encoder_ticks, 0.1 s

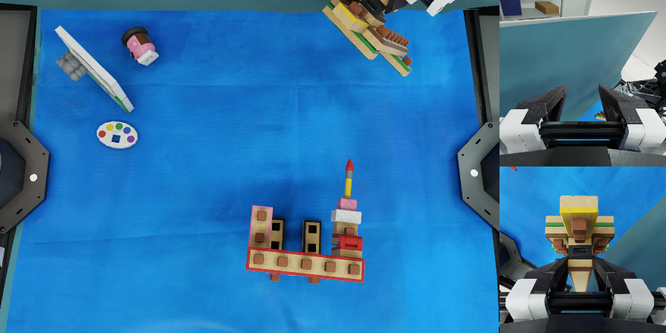R joints -34 -1 -6 5 95 -73, 189 -167 265, -6 7 -100, 78 63 0, 31. L joints 27 -5 0 -139 -23 123, 283 28 419, 66 -73 -20, -68 -69 25, 47. Camera -163 15 770, 23 -1 -97, 0 -100 1
1656,2032,1984,2104,3130,1216,31,2353,1996,2045,469,1786,3451,47

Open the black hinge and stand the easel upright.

1716,2079,1917,2109,3147,1220,0,2353,1996,2045,469,1786,3451,48
